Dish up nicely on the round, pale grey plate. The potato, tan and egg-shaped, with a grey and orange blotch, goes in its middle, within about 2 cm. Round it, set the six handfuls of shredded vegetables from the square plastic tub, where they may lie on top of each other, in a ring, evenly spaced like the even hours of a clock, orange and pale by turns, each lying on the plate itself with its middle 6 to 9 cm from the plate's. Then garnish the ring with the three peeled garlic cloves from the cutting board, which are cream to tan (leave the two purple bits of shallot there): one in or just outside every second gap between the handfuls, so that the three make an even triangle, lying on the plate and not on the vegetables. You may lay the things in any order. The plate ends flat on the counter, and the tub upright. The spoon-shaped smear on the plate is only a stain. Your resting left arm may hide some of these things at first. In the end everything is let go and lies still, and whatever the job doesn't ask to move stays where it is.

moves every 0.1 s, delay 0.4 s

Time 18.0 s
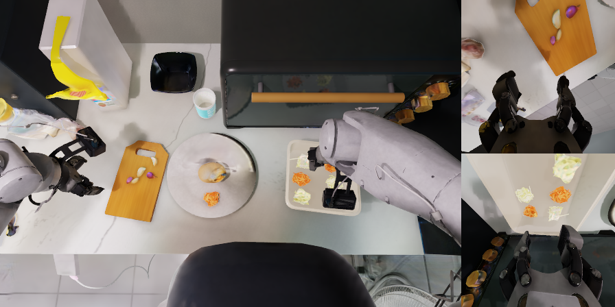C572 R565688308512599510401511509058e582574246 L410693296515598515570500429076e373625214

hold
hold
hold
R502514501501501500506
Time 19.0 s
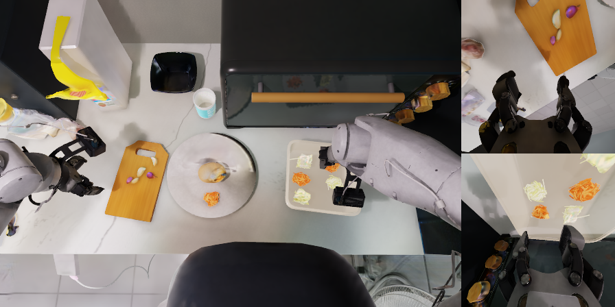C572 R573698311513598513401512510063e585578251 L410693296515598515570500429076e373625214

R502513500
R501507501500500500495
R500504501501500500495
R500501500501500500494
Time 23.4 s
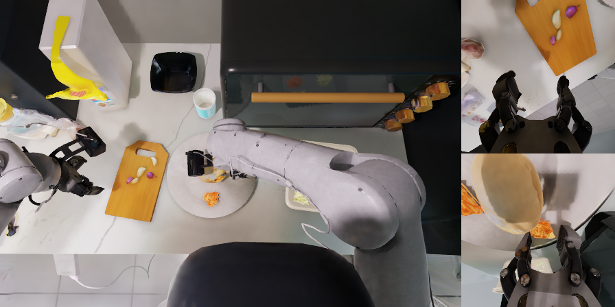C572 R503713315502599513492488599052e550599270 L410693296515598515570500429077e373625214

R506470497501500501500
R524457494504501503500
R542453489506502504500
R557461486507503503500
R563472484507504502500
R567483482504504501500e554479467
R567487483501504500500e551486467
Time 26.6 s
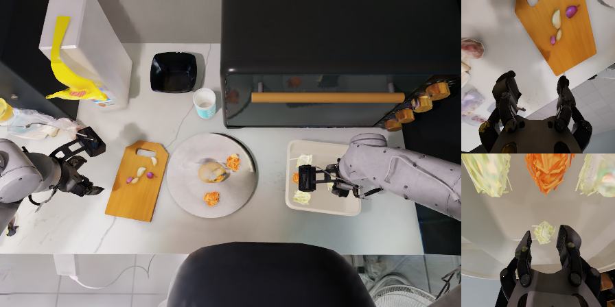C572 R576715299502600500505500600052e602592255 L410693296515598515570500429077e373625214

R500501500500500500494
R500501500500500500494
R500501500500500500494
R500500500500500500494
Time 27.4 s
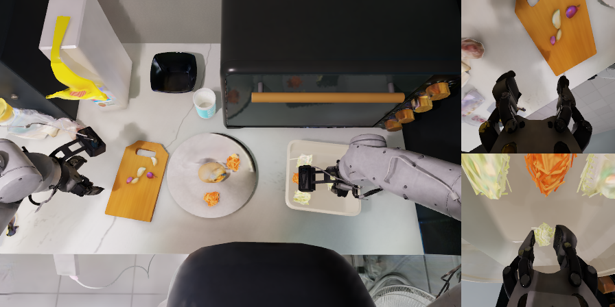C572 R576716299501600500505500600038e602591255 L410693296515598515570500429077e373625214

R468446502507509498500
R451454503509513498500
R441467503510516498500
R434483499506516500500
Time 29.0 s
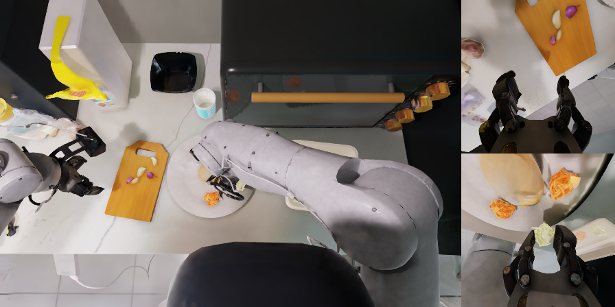C572 R506704297515599493572494569037e549593266 L410693296515598515570500429077e373625214

R500505500499500500512e507509506
R500502500500500500508e508507505
R499501498
hold
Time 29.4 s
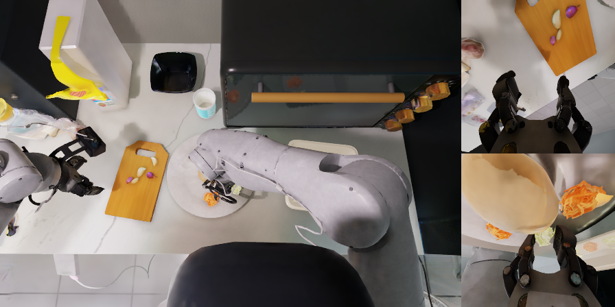C572 R504714296515598491574495567039e547602271 L410693296515598515570500429077e373625214

hold
hold
R501486500
R501472500500501501500
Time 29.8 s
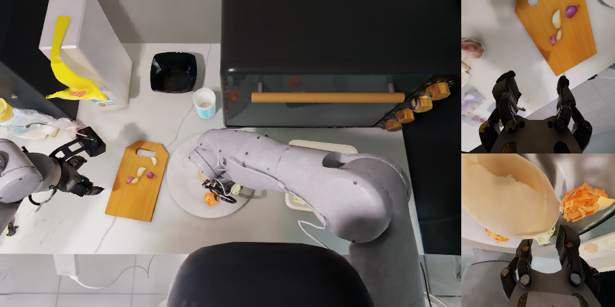C572 R504715296515598491574495567049e549604272 L410693296515598515570500429077e373625214

R512456500505504505510
R524448498510507508510
R541455494514511510506
R552467490516514512500e587470465
R561481484511515511500e588486463
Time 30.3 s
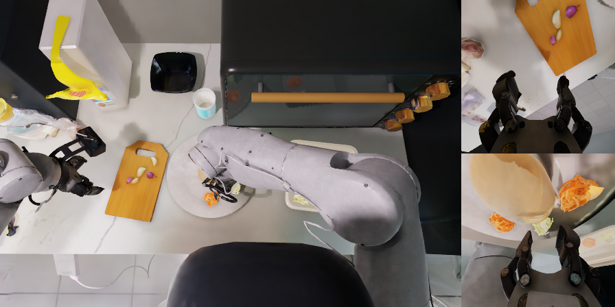C572 R505708295514599491575495566051e553599270 L410693296515598515570500429077e373625214

R561491482507515510500
R562497483500516507500
R562498483494516505500
R550498488493513504500
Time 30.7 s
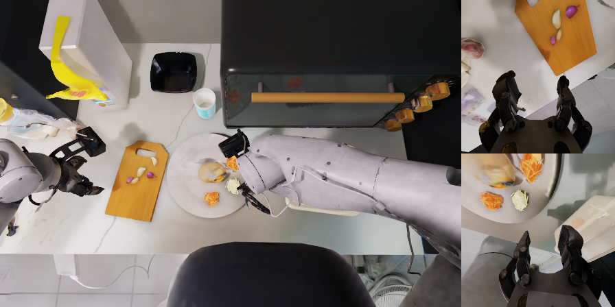C572 R523693294498600509586497551059e580586260 L410693296515598515570500429077e373625214

R537499491494510503500
R519499496497505502500
R506499500
hold
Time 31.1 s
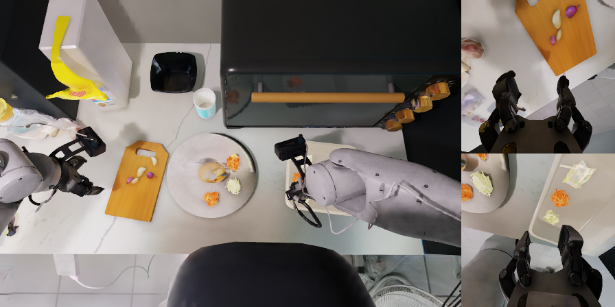C572 R548692288491599508595506532059e606586246 L410693296515598515570500429077e373625214

hold
hold
R500506503498509500500
R500513504496519500500
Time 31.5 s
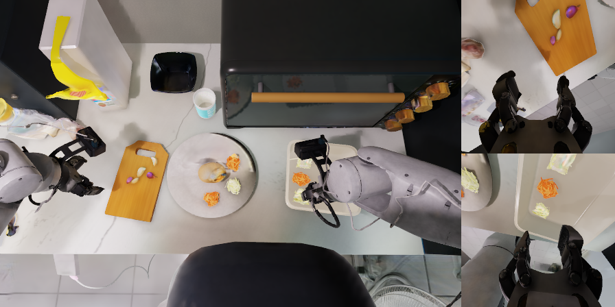C572 R555692287490599505596509525059e612589242 L410693296515598515570500429077e373625214

R499523505495526501500
R497529506494530501500
R497535503495520501500
R496539501497508501500e488511525
R497533498498503500500e484503520
R500525498
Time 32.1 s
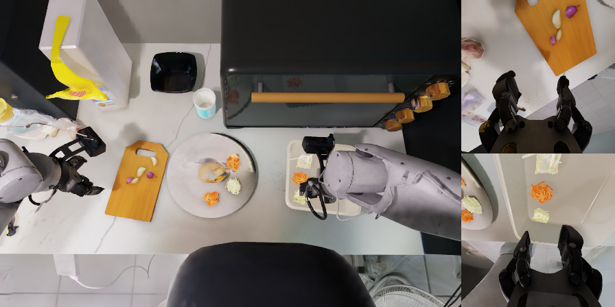C572 R554698289490599503599510495059e612592246 L410693296515598515570500429077e373625214

R499516499
R499512499
R499507500500500500495
R499504499500500500495e491494504
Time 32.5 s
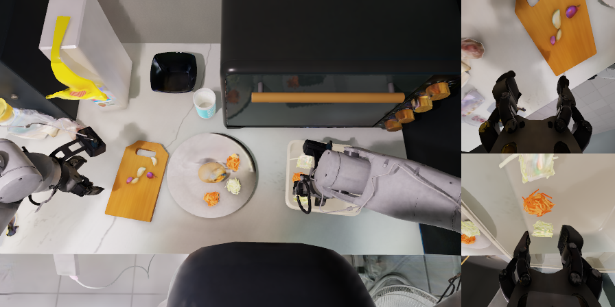C572 R553711290489599501598510481059e609597254 L410693296515598515570500429077e373625214

R499502500500500500494e492493503
R502500500500499499494
R501500500500500500494
R500500501500500500494
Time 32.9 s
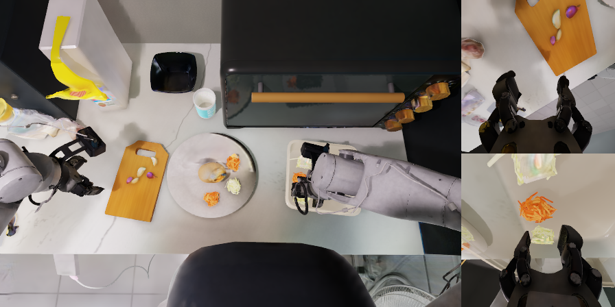C572 R553715290489599500598511481056e608599256 L410693296515598515570500429077e373625214

R500500501500500500494
R500500500500500500494
R500500499500500500494
R500500500500500500494
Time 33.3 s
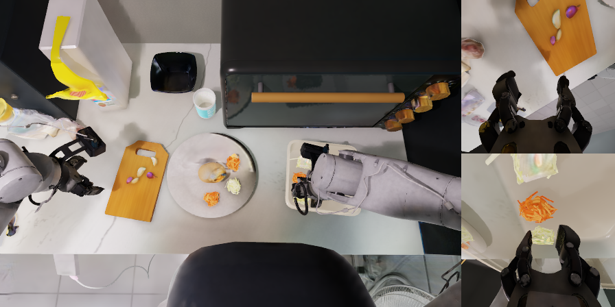C572 R553715290490599500598510481048e606598257 L410693296515598515570500429077e373625214

R500500500500500500494
R500500500500500500494
R500500500500500500495
R500485500500500500495
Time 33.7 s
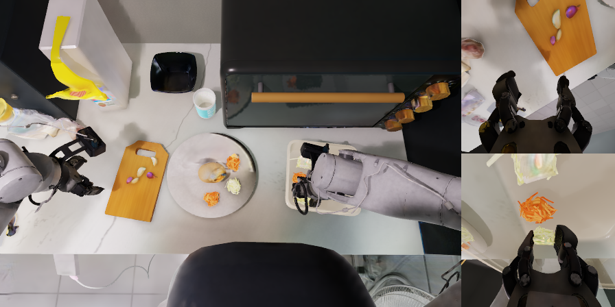C572 R553715290490599500598510481040e606598257 L410693296515598515570500429077e373625214

R501470500500500500507
R494450503502502500500
R487438504503503501500
R467443508506507504500e484467478
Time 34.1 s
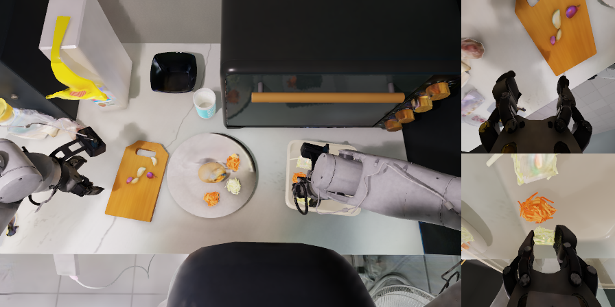C572 R553713289490599500598510481038e606595255 L410693296515598515570500429077e373625214

R452455511508511506500e474470488
R442478510508512506500
R436495509506513508500
R434508506501513508500
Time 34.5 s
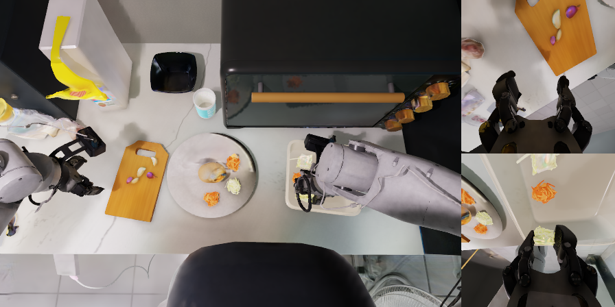C572 R548695290488599502596512476038e605588248 L410693296515598515570500429077e373625214

R434512507499513508500e450499528
R434515507496512506500e445504529
R436515507493512504500
R434519508492513502500
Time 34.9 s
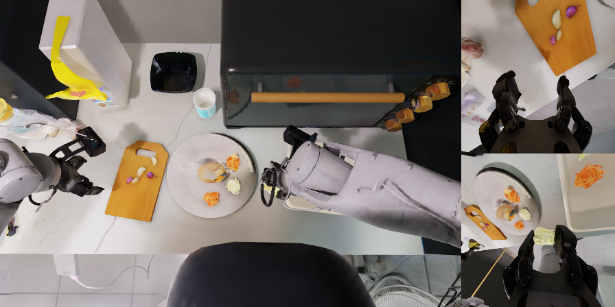C572 R524687293478597514587526458038e593581250 L410693296515598515570500429077e373625214

R435523508491513501500
R441531506491511499500
R449537506491509497500
R465537503494506498500e473547523
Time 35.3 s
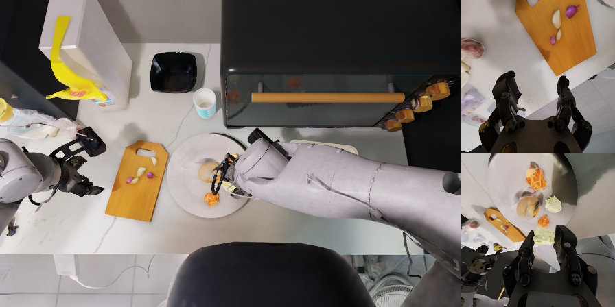C572 R497692295473596512574529439038e571584260 L410693296515598515570500429077e373625214

R479535502497503499500e491545521
R488526498497502500500
R493517498
R497509499499500500514e508520509
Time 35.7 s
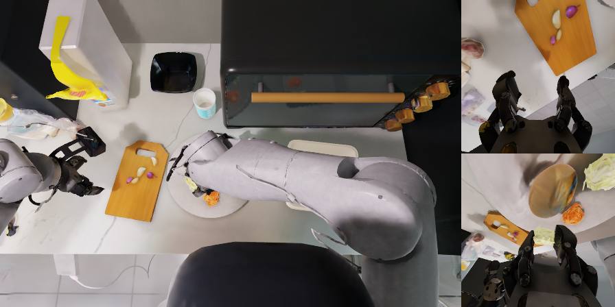C572 R475704297477597505564519426038e550596268 L410693296515598515570500429077e373625214

R500505500499500500512e514521510
R498502498498501501508
hold
hold
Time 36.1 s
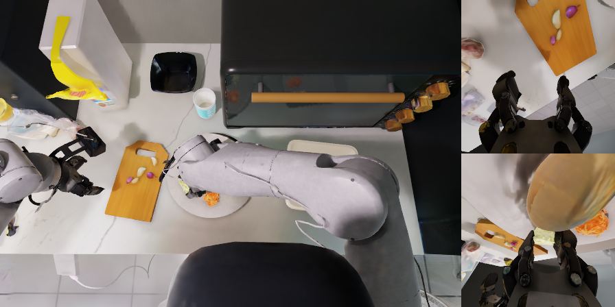C572 R471713297478598503563517424040e547608273 L410693296515598515570500429077e373625214

hold
hold
hold
hold
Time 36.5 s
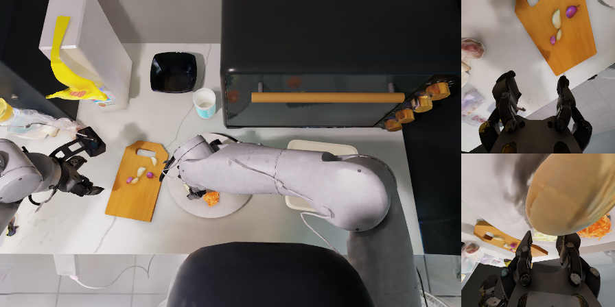C572 R471714297478598502562516423050e551611275 L410693296515598515570500429077e373625214

R505485500501499501500
R510471500502498501500
R528460503508493500510
R543456503514487500510e554469489
R557463503517484498506e563472485
R562473501518482496500
R566484500517481493500
R568489500516482491500
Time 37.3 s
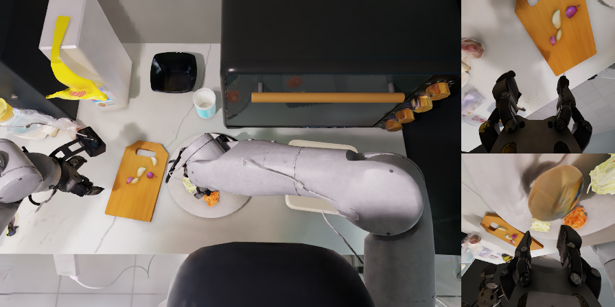C572 R479703298477597508568522430056e560604273 L410693296515598515570500429077e373625214

R569491500514482489500e544480467
R569491500512482487500e538478462
R570491502509482485500
R569492501506482485500
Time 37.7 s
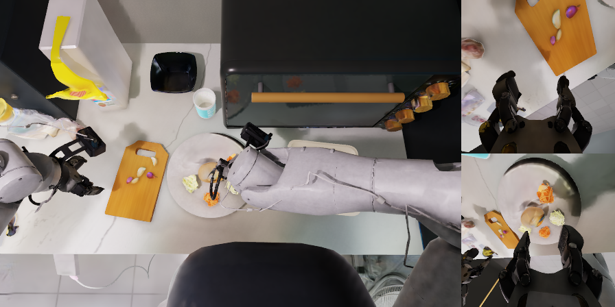C572 R504693301479594528586532459060e584595266 L410693296515598515570500429077e373625214

R569495502503481487500e525483457
R569498502501481488500e517481457
R556505504501487491500
R539513504500492495500
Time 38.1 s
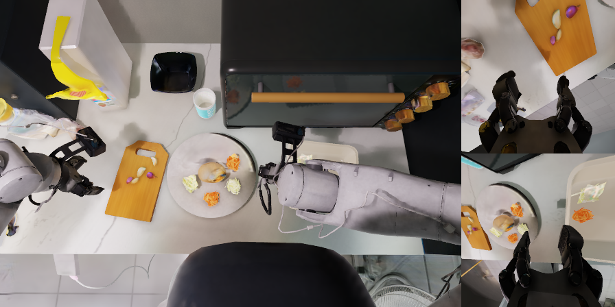C572 R532690303487591538598518491060e600588253 L410693296515598515570500429077e373625214

R519510501499496498500
R507503500
hold
hold
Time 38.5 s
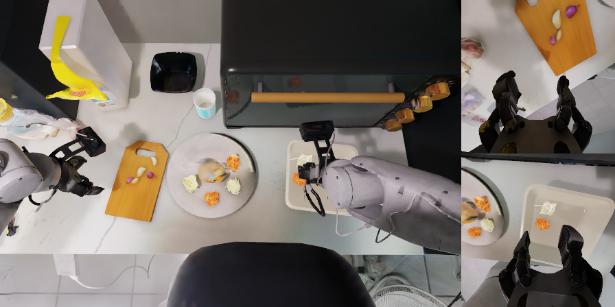C572 R555691305490592538599504516060e608584241 L410693296515598515570500429077e373625214

R499511508498506501500
R498523515495512502500
R497536517495510502500
R496543518496507501500
R497539512497504500500
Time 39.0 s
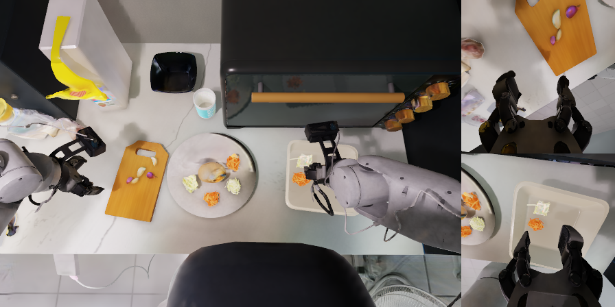C572 R558693306491592537599503516060e608586242 L410693296515598515570500429077e373625214

R498530508
R498520505
R498514503
R498508502500499500495
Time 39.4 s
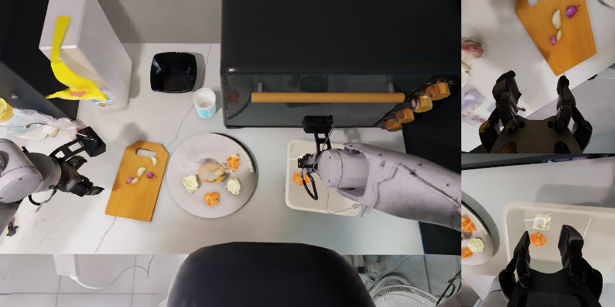C572 R557706314494594534600506502060e605593254 L410693296515598515570500429077e373625214

R499504500500499500495
R499501500500500500494
R499501500500500500494
R500501499500500500494
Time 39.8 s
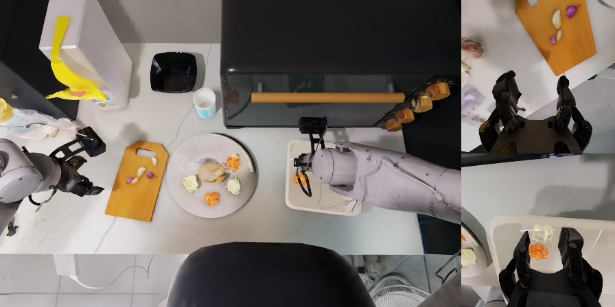C572 R556714316494594533600506502059e603598259 L410693296515598515570500429077e373625214

R500501500500500500494
R500501500500500500494
R500500499500500500494
R500500500500500500494
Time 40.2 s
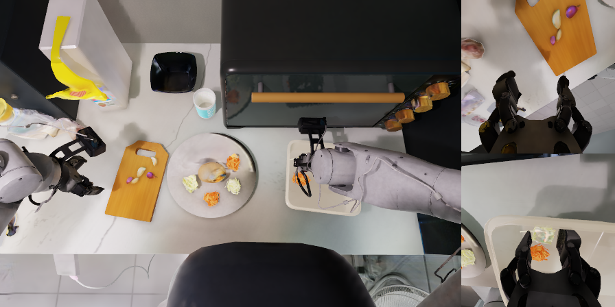C572 R556714316494594533600506502051e602598260 L410693296515598515570500429077e373625214

R500500500500500500494
R500500500500500500494
R500500500500500500494
R500500500500500500494
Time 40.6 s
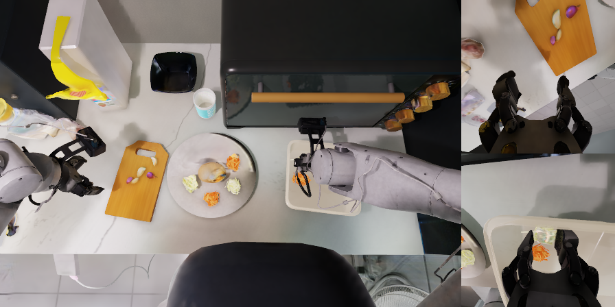C572 R556715316494594533600506502042e602598260 L410693296515598515570500429077e373625214

R500500500500500500495
R500486498500500500495
R500472495501500500507
R498452493503499500500
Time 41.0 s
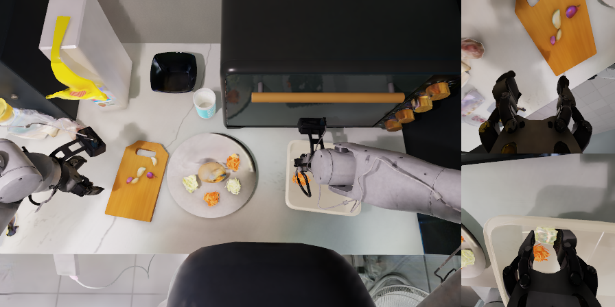C572 R556715316494594533600506502038e603598260 L410693296515598515570500429077e373625214

R496441490503498500500
R475447491508494498500
R456459490513490497500
R441483487512486496500
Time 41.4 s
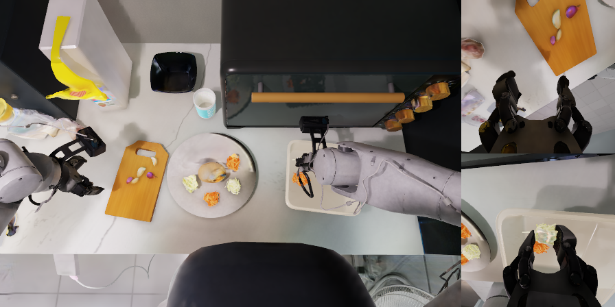C572 R556707314494594533600505502037e603594256 L410693296515598515570500429077e373625214

R436499490511486495500
R433510495507487496500e445496533
R433512501504488496500e436497530
R437510514502491495500
